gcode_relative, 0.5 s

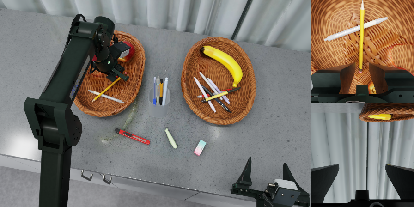R 245 -256 174, 100 -4 -6, 4 100 0, 84. L 513 216 63, 13 -7 -99, 52 85 1, 27. Camera 93 10 775, 42 5 -90, 14 -99 1

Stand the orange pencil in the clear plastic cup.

T2 G91 G1 X0.6 Y0.3 Z-12.0 A1.1 B2.1 C-0.5 S27.2
